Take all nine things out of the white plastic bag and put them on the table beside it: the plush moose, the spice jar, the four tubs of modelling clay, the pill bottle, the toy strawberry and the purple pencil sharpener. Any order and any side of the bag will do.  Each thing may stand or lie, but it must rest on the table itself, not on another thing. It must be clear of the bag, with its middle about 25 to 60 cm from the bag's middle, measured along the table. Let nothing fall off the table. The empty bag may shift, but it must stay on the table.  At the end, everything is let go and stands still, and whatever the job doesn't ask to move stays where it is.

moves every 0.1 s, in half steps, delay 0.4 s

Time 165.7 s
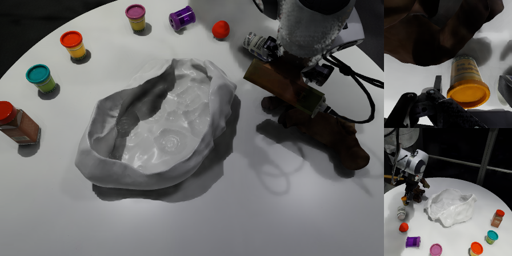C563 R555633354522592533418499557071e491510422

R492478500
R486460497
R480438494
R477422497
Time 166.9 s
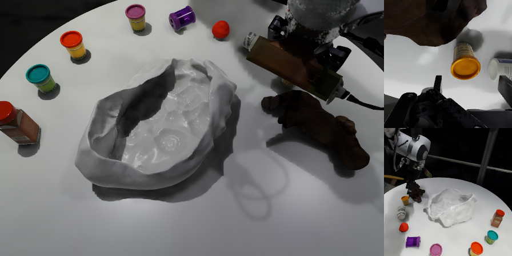C563 R553614349523592531419500558071e489500424

R494486520506500497500
R494500520506500497500
R494502520506500497500
R496500516504500496500
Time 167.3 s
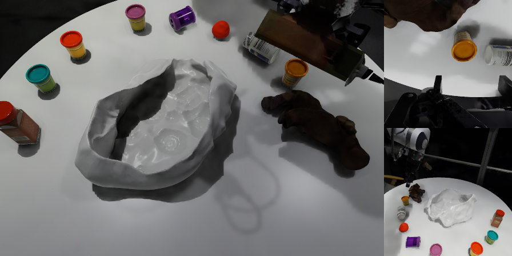C563 R553602348522592531419500558071e488494426

R496498513
R497496508
R499496504
R501496501
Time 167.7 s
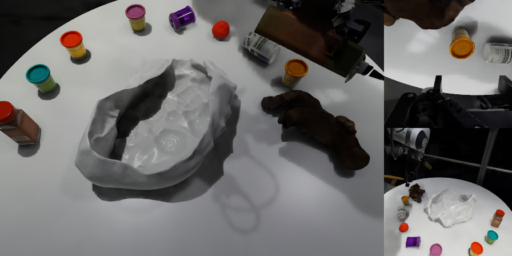C563 R553602349522592532419499558071e488493426

hold
hold
hold
R500502497
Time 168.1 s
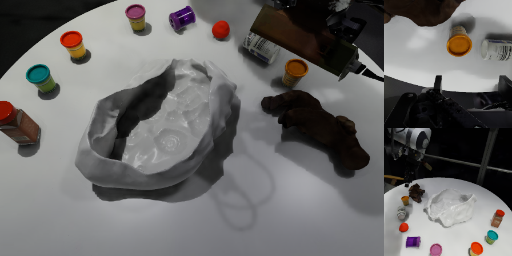C563 R552602351524591533419499559071e487492426

R500502497
R500502497
R500502497
R500502497
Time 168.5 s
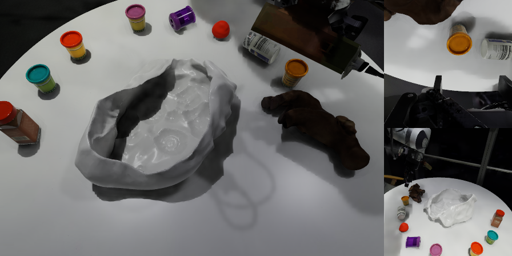C563 R552601351524591533419500558071e487492427

R500502497
R500502497
R500502497
R500502497
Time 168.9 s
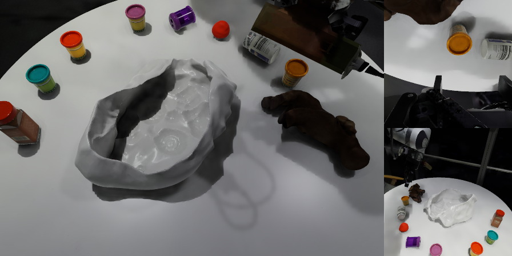C563 R552601351524591533418500558071e487492427

R500502497
R500502497
hold
hold
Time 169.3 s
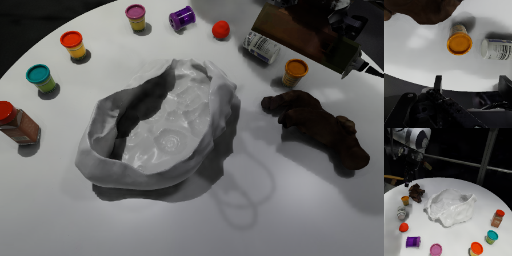C563 R552601351524591533418500558071e487492427

hold
hold
hold
hold
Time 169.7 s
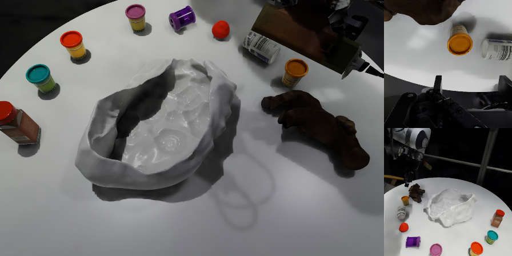C563 R553601351524591533419500558071e487492427

done
